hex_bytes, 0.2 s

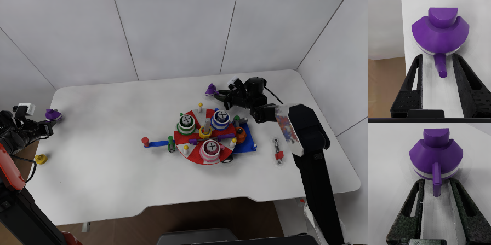R 151 661 538, -72 39 58, 63 -1 78, 24. L -547 658 386, 0 61 79, 100 -1 0, 31. Camera 688, 0 86 51, 100 0 0

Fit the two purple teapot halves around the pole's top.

8037FD805800800800BB88067FF7FE800800800B07
